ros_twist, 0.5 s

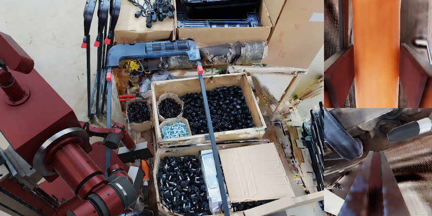R 146 -318 138, 16 -19 -97, 86 52 5, 0. L 274 -198 41, 10 -42 -90, -71 60 -36, 36. Camera -24 -636 1367, 38 40 -84, 72 -69 0

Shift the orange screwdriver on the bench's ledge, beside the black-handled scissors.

right_twist: {linear: {x: 0.000, y: 0.000, z: 0.000}, angular: {x: 0.00, y: 0.00, z: 0.00}}
right_gripper: {position: 0.000}
left_twist: {linear: {x: 0.002, y: 0.005, z: 0.001}, angular: {x: 0.00, y: 0.03, z: -0.05}}
left_gripper: {position: 0.000}
